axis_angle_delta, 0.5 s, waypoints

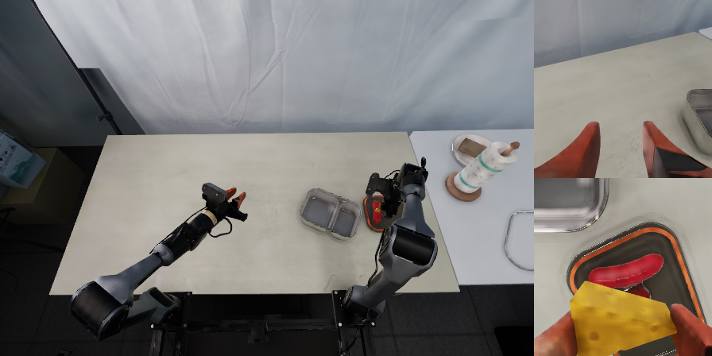R 325 -440 128, 9 -5 -100, 91 -39 10, 64. L 321 73 220, 76 -54 -36, -54 -83 11, 31. Camera -89 -26 1020, 50 0 -86, -1 -100 -1

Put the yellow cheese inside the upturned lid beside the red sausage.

right position: 1.1 -11.3 -2.2; rotation: -0.79 0.12 0.61 3.6; gripper: 5.0
left position: 0.0 0.2 0.3; rotation: -0.81 0.40 0.43 2.9; gripper: 3.2
